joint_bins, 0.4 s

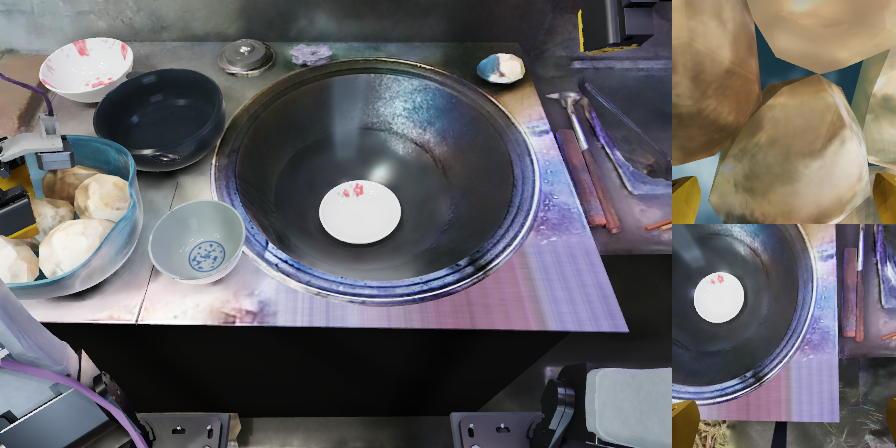R joints -12 76 98 -84 -6 -10, 272 -270 327, 49 1 -87, 0 -100 -1, 93. L joints 35 125 98 -78 3 92, 294 429 61, -18 -18 -97, -81 -52 25, 82. Camera -64 0 544, 57 1 -82, 0 -100 -1

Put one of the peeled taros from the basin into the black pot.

128 128 128 128 128 128 255 130 127 128 127 128 128 118
